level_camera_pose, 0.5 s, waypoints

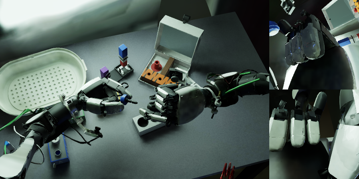R 34 795 394, -70 67 -24, 46 69 57, 29, tips 42 100 68, 45 45 74, 24 75 5, 38 73 -10, 51 70 -25. L -29 808 423, 72 -67 -18, 45 24 86, 26, tips 35 -94 74, 37 -42 77, 22 -73 12, 37 -72 -1, 51 -71 -14. Camera 1008, 0 87 50, 100 0 0
R508699349430567476546569557029t500500500i500500500m500500500r500500500l500500500 L493702356572433482545524586026t500500500i500500500m500500500r500500500l500500500

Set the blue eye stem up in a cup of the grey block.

R508699349429567476546569557026t500501500i500499500 L493702356571431483545524586009
